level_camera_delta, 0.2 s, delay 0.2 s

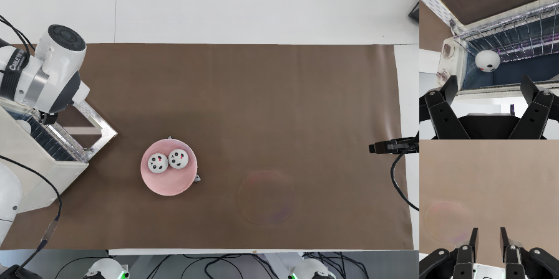R 426 570 39, -15 99 -2, 99 15 8, 29. L -524 679 168, -68 69 -27, 37 0 -93, 82. Camera 879, 0 99 11, 100 0 0

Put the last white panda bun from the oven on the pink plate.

R500500500500500500499 L447543502494497512501
